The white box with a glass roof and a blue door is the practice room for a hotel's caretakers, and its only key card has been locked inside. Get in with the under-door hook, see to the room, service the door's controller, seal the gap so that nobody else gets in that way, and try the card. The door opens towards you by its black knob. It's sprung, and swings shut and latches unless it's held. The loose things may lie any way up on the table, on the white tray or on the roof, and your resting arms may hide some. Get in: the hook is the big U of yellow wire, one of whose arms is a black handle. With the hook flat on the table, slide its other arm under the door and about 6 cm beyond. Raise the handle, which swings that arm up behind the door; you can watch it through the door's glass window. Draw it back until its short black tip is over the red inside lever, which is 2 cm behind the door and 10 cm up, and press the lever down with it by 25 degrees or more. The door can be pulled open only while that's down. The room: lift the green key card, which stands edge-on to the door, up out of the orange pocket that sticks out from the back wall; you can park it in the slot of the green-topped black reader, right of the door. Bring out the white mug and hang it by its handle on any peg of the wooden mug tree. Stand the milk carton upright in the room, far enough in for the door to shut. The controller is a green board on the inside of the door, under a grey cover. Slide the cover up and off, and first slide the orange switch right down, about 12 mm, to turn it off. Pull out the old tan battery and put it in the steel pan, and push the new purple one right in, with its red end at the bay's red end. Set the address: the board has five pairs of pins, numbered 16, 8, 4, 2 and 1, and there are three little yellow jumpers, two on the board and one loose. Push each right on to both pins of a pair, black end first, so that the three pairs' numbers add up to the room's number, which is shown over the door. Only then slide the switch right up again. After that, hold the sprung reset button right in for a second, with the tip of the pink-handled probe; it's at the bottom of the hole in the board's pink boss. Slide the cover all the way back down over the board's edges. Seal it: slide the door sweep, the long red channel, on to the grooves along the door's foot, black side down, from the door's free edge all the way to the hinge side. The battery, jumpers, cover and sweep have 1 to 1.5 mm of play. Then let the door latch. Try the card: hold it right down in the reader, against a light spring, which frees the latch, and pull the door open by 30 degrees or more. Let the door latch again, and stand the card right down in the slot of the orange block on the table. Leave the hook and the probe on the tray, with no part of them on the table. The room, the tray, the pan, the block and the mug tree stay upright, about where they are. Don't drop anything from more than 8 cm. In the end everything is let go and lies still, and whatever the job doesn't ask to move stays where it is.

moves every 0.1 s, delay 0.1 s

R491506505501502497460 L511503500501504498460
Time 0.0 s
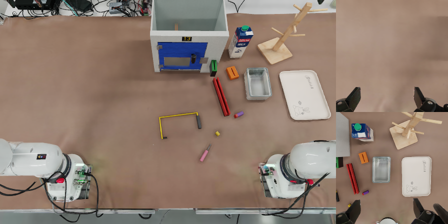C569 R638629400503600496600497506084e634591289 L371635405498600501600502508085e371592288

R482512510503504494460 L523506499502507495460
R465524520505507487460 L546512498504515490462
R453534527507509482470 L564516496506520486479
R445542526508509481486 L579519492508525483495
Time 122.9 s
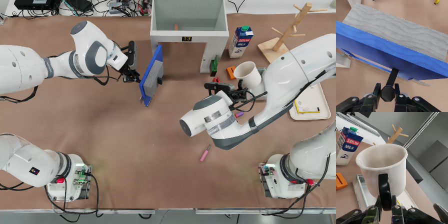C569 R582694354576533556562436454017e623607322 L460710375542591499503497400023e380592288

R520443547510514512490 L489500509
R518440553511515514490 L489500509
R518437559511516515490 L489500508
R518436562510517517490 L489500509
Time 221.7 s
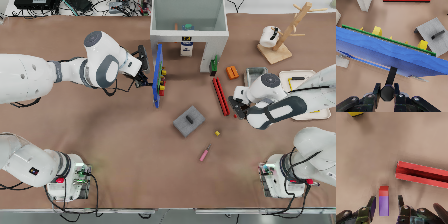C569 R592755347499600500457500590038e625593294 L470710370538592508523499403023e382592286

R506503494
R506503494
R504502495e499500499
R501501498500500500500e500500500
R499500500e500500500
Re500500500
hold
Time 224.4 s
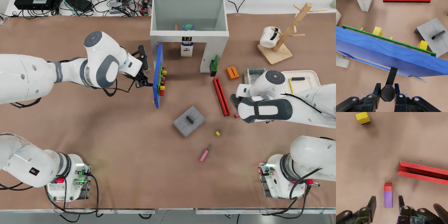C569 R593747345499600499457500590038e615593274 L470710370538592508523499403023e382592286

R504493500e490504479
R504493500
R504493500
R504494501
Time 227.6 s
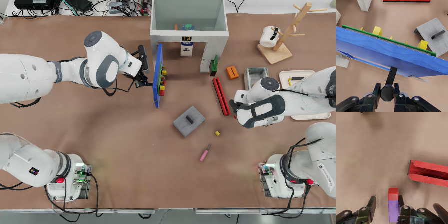C569 R595759342500600496457504590038e614595291 L470710370538592508523499403023e382592286

R496499514505500500500
R496499514505500500500
R495498513504500500500
R495498513504499501500
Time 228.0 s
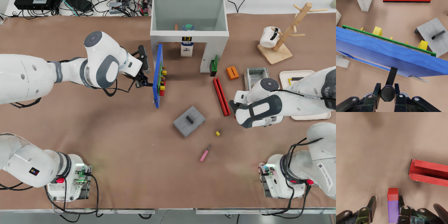C569 R595760342501600496458504590038e612595291 L470710370538592508523499403023e382592286

R495497514504499501500
R495497514504499501500
R495496514504500501500
R495496513504500501500
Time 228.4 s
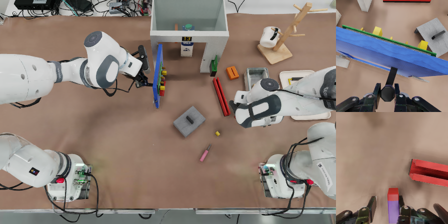C569 R595760342501600496457504590038e612595292 L470710370538592508523499403023e382592286

R494496513504500501500
R494496513504500501500
R494496513504500501500
R494496513504500501500
R494496513504500501500
R495497511504500500500
R497498507
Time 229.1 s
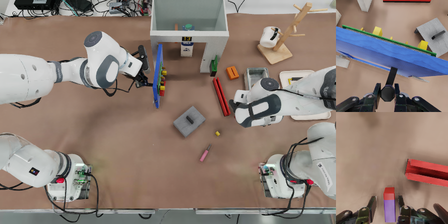C569 R594759345500600499457501590038e612595292 L470710370538592508523499403023e382592286

R499500504
hold
hold
hold
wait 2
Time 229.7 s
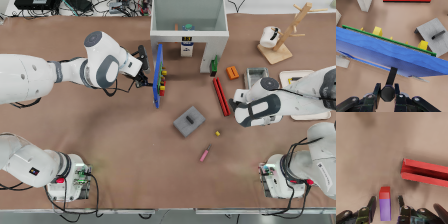C569 R594759346500600500457500590038e611595291 L470710370538592508523499403023e382592286

hold
hold
hold
hold
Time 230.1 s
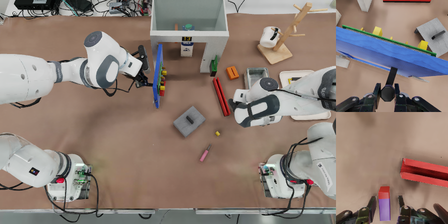C569 R594759346501600500457500590038e611596291 L470710370538592508523499403023e382592286

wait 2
R499500499500500500462
R499500499500500500462
R499500499500500500463
R499500499500500500479
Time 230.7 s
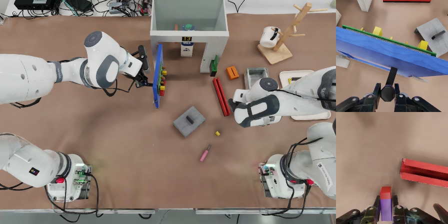C569 R594759346501600500457500590017e611596291 L470710370538592508523499403023e382592286

R500500499500500500483
R500500500500500500483
R501500500500500500483
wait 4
R501498500
R501497500
R501495500
R501494499
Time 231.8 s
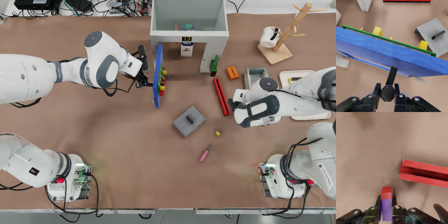C569 R593759346501600501458499591017e611595291 L470710370538592508523499403023e382592286

R501492497
R501491494
R500491490497499502490
R498492484495499503490
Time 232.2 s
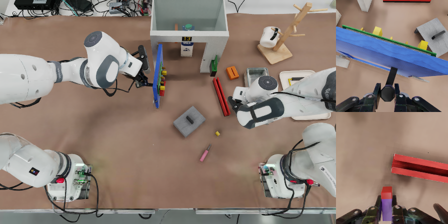C569 R594756350504600505458497591017e612595289 L470710370538592508523499403023e382592286

R496492479493500504490
R497491478492500503490
R498487480493501502490e493498462
R501482485494501500490
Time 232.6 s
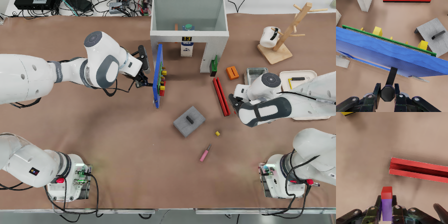C569 R591752348499600502461498592017e615593283 L470710370538592508523499403023e382592286

R499475492492510498490
R496469495488519497490
R489465497483533497490
R482463498479542498490
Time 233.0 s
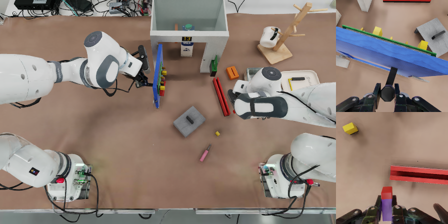C569 R587743348499600494476505597017e611594273 L470710370538592508523499403023e382592286

R477463499476550499490
R475464500474553500490
R473466500472555501490
R471467500471556501490
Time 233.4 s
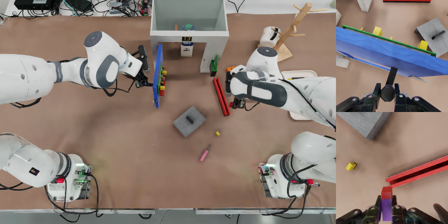C569 R580733349494598480521521595017e608595270 L470710370538592508523499403023e382592286

R468469498469555501490
R466471498468553501490
R466474498467550501490
R467475499467547501490
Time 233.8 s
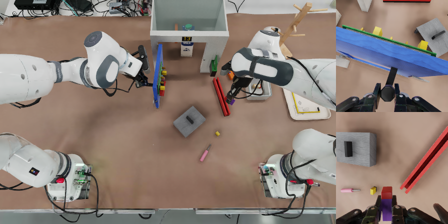C569 R570723351481592465568538562017e610594278 L470710370538592508523499403023e382592286

R469477499467542502490
R471478499467538502490
R476480498469532502490
R481483498470527502490
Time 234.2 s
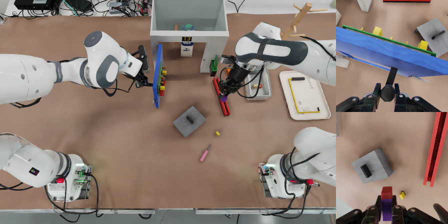C569 R559717352463581454588546510017e623593292 L470710370538592508523499403023e382592286

R483486499470525501490
R485488500470525499490
R482490500465527498490
R478491500462530497490
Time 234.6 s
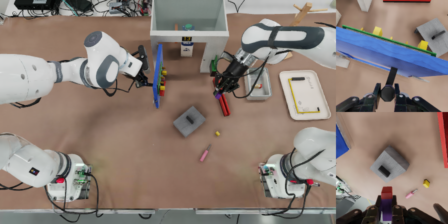C569 R552712354449569448586543473017e635596304 L470710370538592508523499403023e382592286

R473491501457533496490
R469490501454536497490
R468492503452536497490
R468494504451536497490
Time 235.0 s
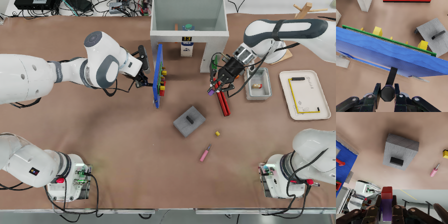C569 R544708355435553446573523435017e641600312 L470710370538592508523499403023e382592286

R468498505449535497490
R468502504448533497490
R469508502447531497490
R469512500446530498490
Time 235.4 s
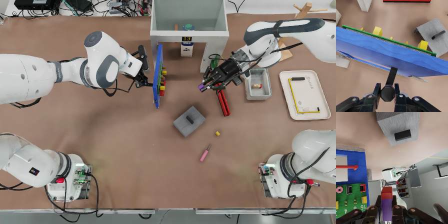C569 R533705359417532454543483411017e645605320 L470710370538592508523499403023e382592286

R469516500445528499490e524538540
R469518500445527500490e524542541
R470519500446526502490
R471518500447525504490
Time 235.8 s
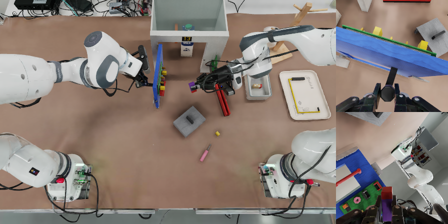C569 R522707361406515470515438423017e648612328 L470710370538592508523499403023e382592286

R473517498450522504490
R475515497453520504490
R477513497459517504490
R480511496464515503490
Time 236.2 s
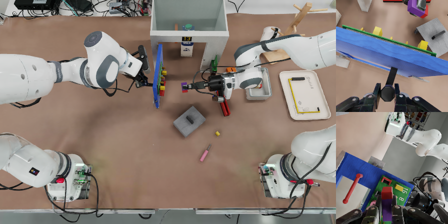C569 R513711364400503491501410457017e650621337 L470710370538592508523499403023e382592286

R482509495468513503490
R483508495470512502490
R480507495477509502490
R477506495482506502490
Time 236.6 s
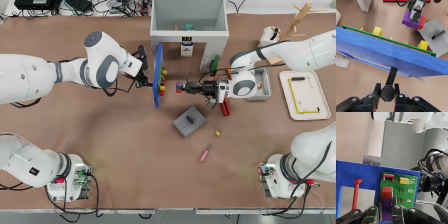C569 R507714365400501506498401485017e650627341 L470710370538592508523499403023e382592286

R475505497488503502490
R474504498491502502490
R476504499494501502490e494525515
R480505499495501502490e495524514
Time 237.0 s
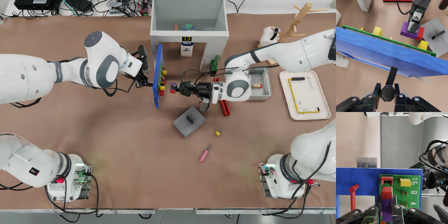C569 R500714365400502509498400495017e646629344 L470710370538592508523499403023e382592286

R485506499496501502490
R489506499496501502490
R494506498497501502490
R498507498497501501490
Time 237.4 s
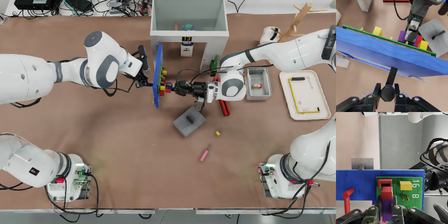C569 R495713366400501509499400497017e643632345 L470710370538592508523499403023e382592286

R500507497
R501507497
R501506496
R501506496
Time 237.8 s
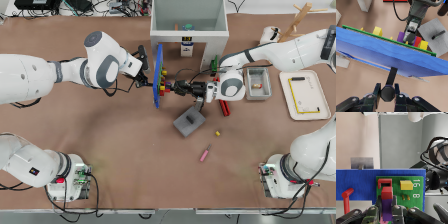C569 R494714366400502510498400497017e643633346 L470710370538592508523499403023e382592286

R501506495
R501506495
R501506495
R501506495
R501506495
R501505496
R501504497
R501502498
hold
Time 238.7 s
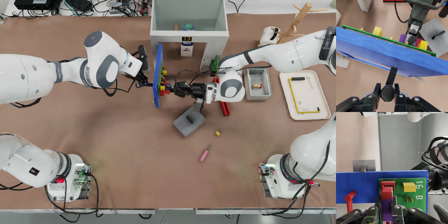C569 R494715365400501510499400499017e643634347 L470710370538592508523499403023e382592286

R502499501
R503498502
R503498502
R503498502
R502498502
R502498501
R502498501
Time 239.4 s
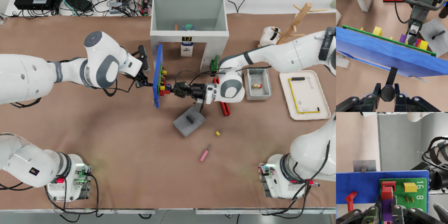C569 R494715365401501510499400499017e644635347 L470710370538592508523499403023e382592286

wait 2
R499499501500501501490
R496499502500502501490
R494499502
R493499502
R492500501
R492500501
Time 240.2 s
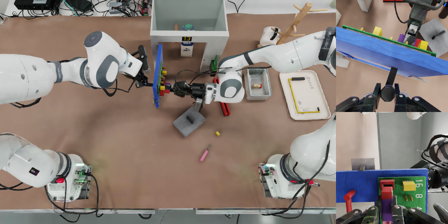C569 R494715366401500512500400499017e644636347 L470710370538592508523499403023e382592286

R493501500
R494501500
R496501499
R496502500
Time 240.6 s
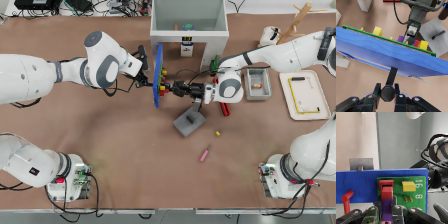C569 R493714366401500512500400499017e643636348 L470710370538592508523499403023e382592286

R497502500
R497502499
R497502499
R497502499
R497502499
R497502499
R497502499
R498502500
R499502501
R500502502
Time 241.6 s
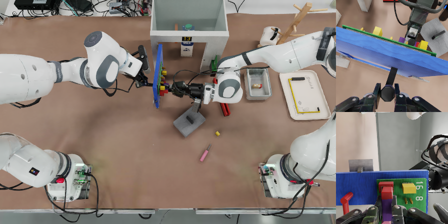C569 R492714365401500512500400499017e643636348 L470710370538592508523499403023e382592286

R500501502
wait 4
R501502501500499499490
R501502501501497499490
R501502500
hold
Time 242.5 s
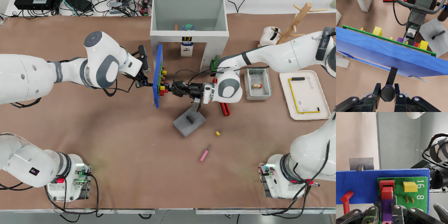C569 R492715366401500512500400499017e642637348 L470710370538592508523499403023e382592286

hold
R501500498
hold
hold
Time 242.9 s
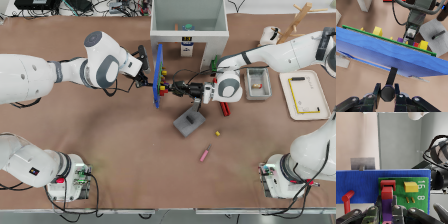C569 R492715366401500511499400498017e642637348 L470710370538592508523499403023e382592286

hold
hold
hold
hold
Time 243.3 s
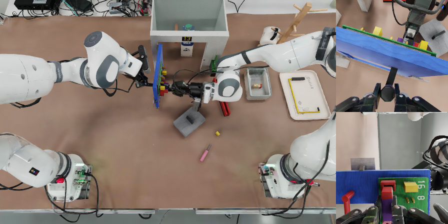C569 R492715366400500510500400498017e642637348 L470710370538592508523499403023e382592286

hold
hold
hold
R499500500500502500490
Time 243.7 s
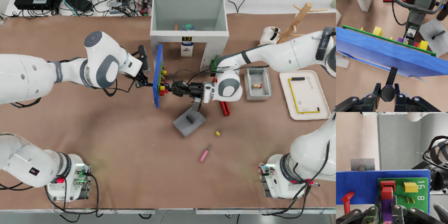C569 R492715366400500509500400499017e642637348 L470710370538592508523499403023e382592286

R498500500499504500490
R497500500499504500490
R496500501499504500490
R495499502500503500490
R493499502501503501490
R492499502501503500490
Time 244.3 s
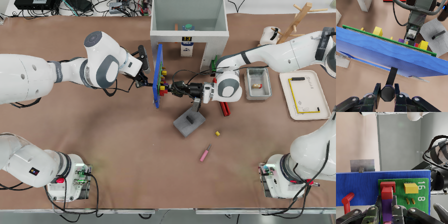C569 R491715366400500510500400500017e642637348 L470710370538592508523499403023e382592286

R492500502501503500490
R492500502500503500490
R491500502500503500490
R490500502500503500490
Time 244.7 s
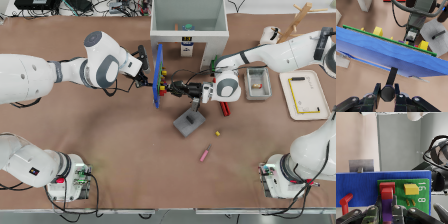C569 R490715366400500510500400500017e641637348 L470710370538592508523499403023e382592286

R489500502500503500490
R490500502500503500490
R492500502500503500490
R494500502500503500490
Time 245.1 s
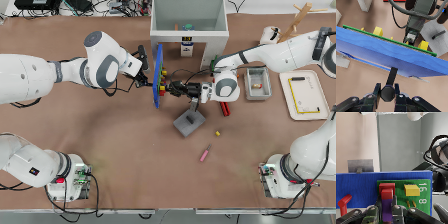C569 R489715366400500510500400499017e639637348 L470710370538592508523499403023e382592286

R495500502500503500490
R496500502
R497500502
R497500502
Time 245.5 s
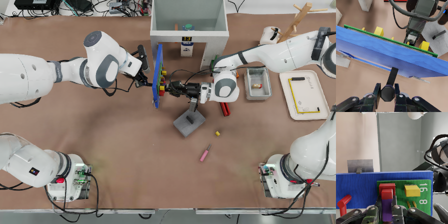C569 R488715366401501511499400500017e639637348 L470710371538592508523499403023e382592286

R497500502 L501499498
R497500502 L501499498
R497500502
R497500502
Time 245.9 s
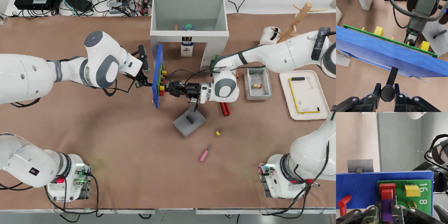C569 R488715366401501511499400500017e639637348 L470710371537593508524499403023e382592286

R497500502 L501499498
R498500502 L501499498
R498500502 L502499498
R498500502 L502499498
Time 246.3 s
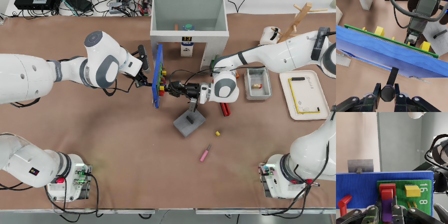C569 R488715366401501511499400499017e639637348 L470710371537593509524500403023e382592286

R498500502 L502499498
R498500502500501501514 L502499498
R498500502500501501509 L502499498
R498500502500501501509 L502499498
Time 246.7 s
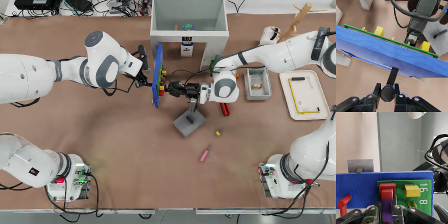C569 R488715366401501512499400499020e639637348 L470710371536593509524500403023e382592286

R499500502
R500500502
R500500502
R501500502
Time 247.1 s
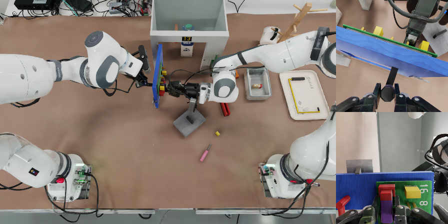C569 R487715366401501512499400499026e638637349 L470710370536593509524500403023e382592286

R501500502
R501500502
R501500502
R501500502
R501500502
R507501500
R514501499500500500500
R523500497500500500507
R530499495500499500507
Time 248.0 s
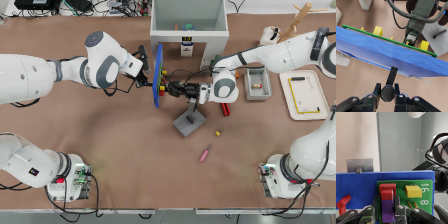C569 R488716366401501512499400499026e640638349 L470710370536593508523500403023e382592286

R539495492500499500507
R545490490
R544476482
R540464471502497500500
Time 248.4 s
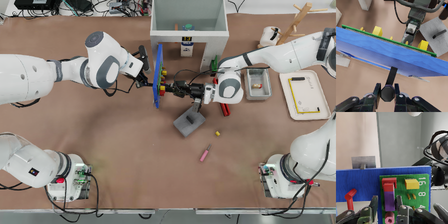C569 R494715367401501515500400501033e645637348 L470710370536593508523500403023e382592286

R523464468503496499500
R509472470503496498500e506464478
R497486477503496497500e492473486
R489496483502497496500
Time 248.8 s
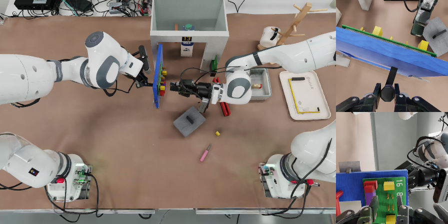C569 R498704362401497514503400500033e652632344 L470710370536593508523500403023e382592286

R488501489502497496500
R487503493501498496500
R490503498501498496500
R493505500501499496500
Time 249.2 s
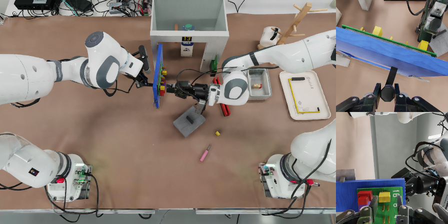C569 R494703360401497512503400500033e649631344 L470710370536593508523500403023e382592286

R497506500501499496500
R501506499501499497500
R502506499501499497500
R502505499501499497500
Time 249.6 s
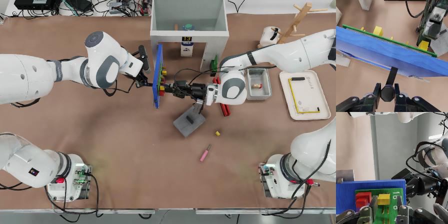C569 R493704360401498512502400500033e647632345 L470710370536593508524500403023e382592286

R502504498501499497500
R502504498501499497500
R502504498501499497500
R502504498501499497500
R502504498501499497500
R502504498501499497500
R502503498501499497500
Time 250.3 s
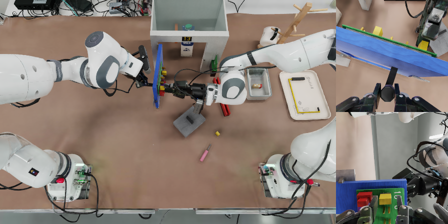C569 R493704360401498512502400500033e647631345 L470710370536593508523500403023e382592286

R502501498
R502500499
R502500499
R502500498
